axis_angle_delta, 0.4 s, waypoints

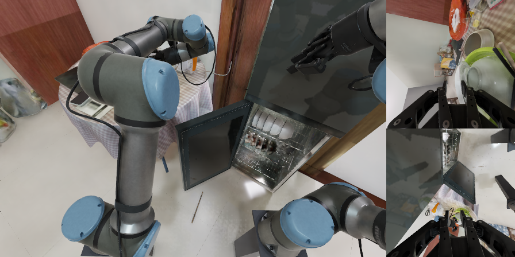R 334 -269 1005, 48 36 -80, -83 46 -30, 32. L 601 238 828, -9 94 -32, 7 -32 -95, 41. Camera -111 -2 1273, 63 2 -78, 2 -100 0

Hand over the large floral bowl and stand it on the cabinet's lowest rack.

right rotation: 0.66 -0.44 -0.62 0.1; gripper: 3.2
left position: 0.1 1.0 0.0; rotation: 0.10 0.93 0.36 2.0; gripper: 3.4
